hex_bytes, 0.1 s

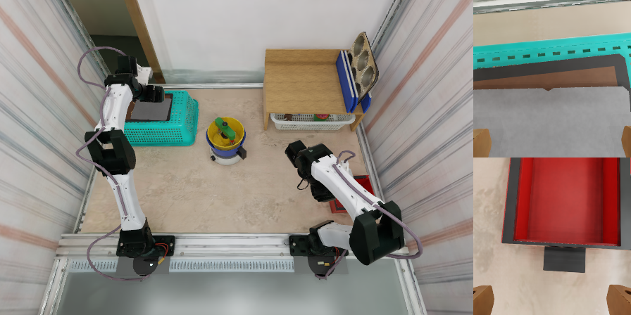R 302 832 348, 56 82 9, 10 5 -99, 68. L -361 794 726, 5 84 55, 100 -1 -8, 79. Camera 960, -1 88 48, 100 1 0

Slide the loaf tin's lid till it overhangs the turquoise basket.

7F88088127EE80680D44980080080080080080024A
